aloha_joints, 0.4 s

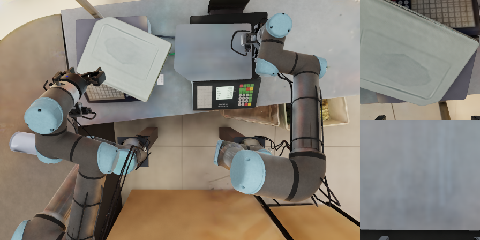R joints 79 -84 111 -117 -92 77, 509 -278 162, 0 -4 -100, 100 4 0, 87. L joints 72 -126 111 -102 -81 -15, 376 366 436, 47 1 -88, 0 100 1, 88. Camera 274 35 1255, -8 2 -100, 0 -100 -2
[1.256, -2.197, 1.932, -1.779, -1.416, -0.270, 1.00, 1.381, -1.470, 1.930, -2.035, -1.608, 1.344, 1.00]

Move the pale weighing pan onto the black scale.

[1.256, -2.197, 1.932, -1.779, -1.416, -0.270, 1.00, 1.379, -1.490, 1.905, -1.993, -1.608, 1.342, 0.99]
